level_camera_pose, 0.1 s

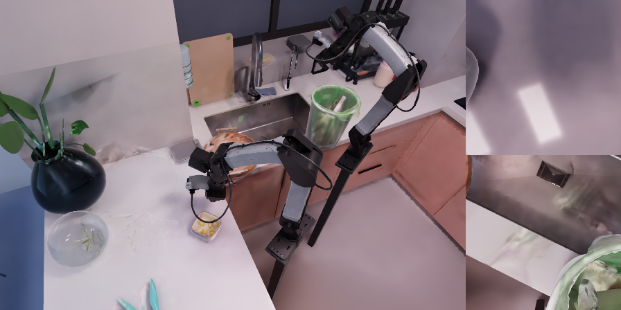R 357 651 1039, -36 88 31, 65 0 76, 98. L -73 894 563, -19 98 2, -3 -3 100, 15. Camera 969, 0 76 65, 100 0 0
R589663510464588531565500576098 L482724391481598502497497600015

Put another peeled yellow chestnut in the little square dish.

L481723379481598502493497600011
